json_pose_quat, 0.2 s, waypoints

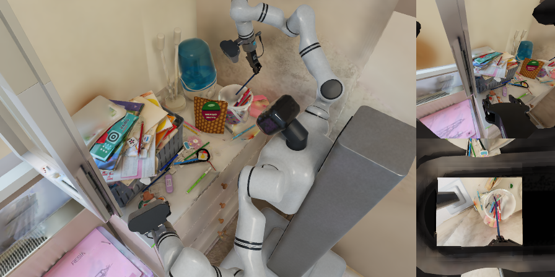R 321 -294 277, -15 -31 -94, 90 -44 0, 5. L 237 414 234, 74 -32 -60, -40 -92 -1, 66. Camera -132 602 1049, 39 -49 -78, -78 -62 0
{"right": {"position": [0.321, -0.294, 0.277], "rotation": [0.092, 0.835, 0.522, -0.146], "gripper": 0.005}, "left": {"position": [0.237, 0.414, 0.234], "rotation": [0.088, 0.875, -0.184, 0.439], "gripper": 0.066}}

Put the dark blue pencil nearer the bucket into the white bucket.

{"right": {"position": [0.338, -0.306, 0.269], "rotation": [0.105, 0.812, 0.554, -0.149], "gripper": 0.000}}
